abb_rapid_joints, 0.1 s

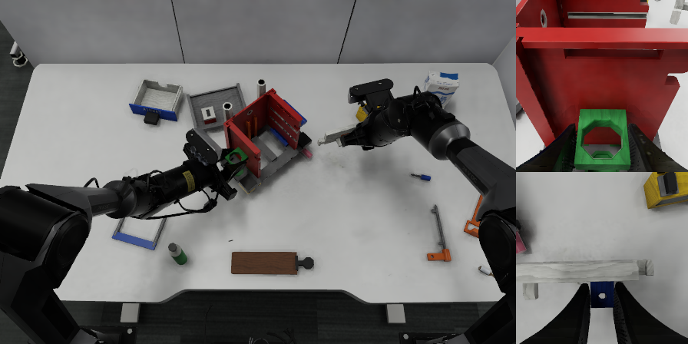R joints 15 104 -73 0 41 -4, 415 -198 109, 34 11 -93, 31 -95 1, 16. L joints -22 106 -40 39 -38 -15, 367 72 94, 58 -65 -49, -75 -66 0, 32. Camera -14 16 840, 43 1 -90, 2 -100 0
T_ROB_R: MoveAbsJ [15.3,104.4,-73.5,-0.1,40.9,-4.3], vmax, fine, tool0;
T_ROB_R: g_MoveTo 15.8;
T_ROB_L: MoveAbsJ [-21.6,106.0,-39.6,39.2,-38.2,-14.6], vmax, fine, tool0;
T_ROB_L: g_MoveTo 31.9;

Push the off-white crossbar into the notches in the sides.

T_ROB_R: MoveAbsJ [20.5,102.6,-74.8,1.6,43.6,-8.2], vmax, fine, tool0;
T_ROB_R: g_MoveTo 0.0;
T_ROB_L: g_MoveTo 0.0;
